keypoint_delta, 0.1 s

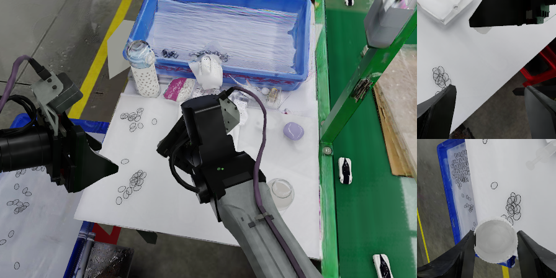R -77 548 295, -38 64 67, 70 67 -24, 38. L -178 454 232, 74 51 45, 62 -24 -75, 64. Camera 728, 0 87 50, 100 0 0

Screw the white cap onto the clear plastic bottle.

R536487481475469488413427511 L520513509516457470553443486
